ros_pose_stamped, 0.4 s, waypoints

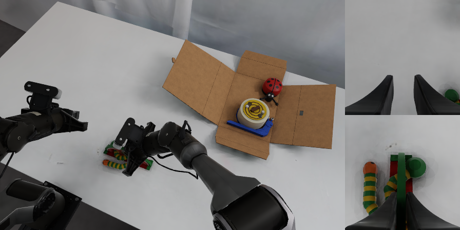R 217 182 45, -12 64 -76, 99 7 -10, 8. L 216 334 153, 63 11 -77, 17 -99 0, 22. Camera 26 -50 732, 45 20 -87, 41 -91 0
right_pose: {position: {x: 0.2166, y: 0.1824, z: 0.0450}, orientation: {x: -0.653, y: -0.672, z: -0.201, w: 0.286}}
right_gripper: {position: 0.0080}
left_pose: {position: {x: 0.2162, y: 0.3342, z: 0.1532}, orientation: {x: -0.936, y: -0.078, z: -0.341, w: 0.030}}
left_gripper: {position: 0.0218}

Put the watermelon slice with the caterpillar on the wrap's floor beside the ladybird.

right_pose: {position: {x: 0.3008, y: 0.1211, z: 0.1282}, orientation: {x: -0.788, y: -0.485, z: -0.183, w: 0.333}}
right_gripper: {position: 0.0000}
left_pose: {position: {x: 0.2161, y: 0.3341, z: 0.1530}, orientation: {x: -0.936, y: -0.078, z: -0.341, w: 0.030}}
left_gripper: {position: 0.0217}
